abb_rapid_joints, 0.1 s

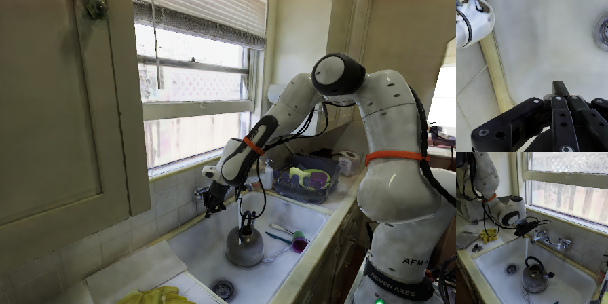R joints -31 28 34 -129 -5 170 -86, 605 75 106, 27 23 -94, -96 8 -26, 0. Camera 0 616 614, 65 -71 -28, -73 -68 1
MoveAbsJ [-31.1,27.9,34.0,-129.4,-5.1,169.8,-85.8], vmax, fine, tool0;
g_MoveTo 0.1;

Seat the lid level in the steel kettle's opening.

MoveAbsJ [-45.1,34.0,48.1,-140.5,4.0,168.6,-96.5], vmax, fine, tool0;
g_MoveTo 0.3;
